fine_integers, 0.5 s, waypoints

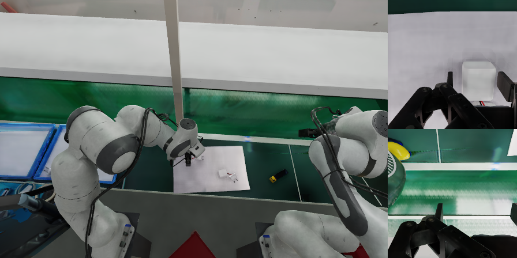R 350 -438 380, 46 -1 -89, 0 100 -1, 88. L 377 70 23, -1 1 -100, 100 9 -1, 61. Camera -129 21 1091, 55 2 -83, 7 -100 2
34987,-43783,38004,25,26669,-98,8760,37667,6994,2311,-21167,-23083,14,6116

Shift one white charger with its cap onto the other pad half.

34987,-43783,38006,25,26668,-98,8760,37712,6866,2537,-20949,-23345,-64,1697
